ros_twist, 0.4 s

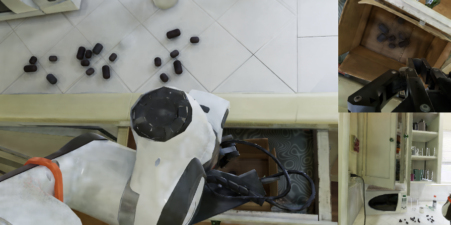R 346 -242 -43, -1 2 -100, 3 100 2, 16. Camera 174 -311 711, 38 11 -92, -35 -90 -26

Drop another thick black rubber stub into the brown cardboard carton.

twist: {linear: {x: -0.002, y: -0.001, z: -0.017}, angular: {x: 0.00, y: 0.00, z: 0.01}}
gripper: {position: 0.000}
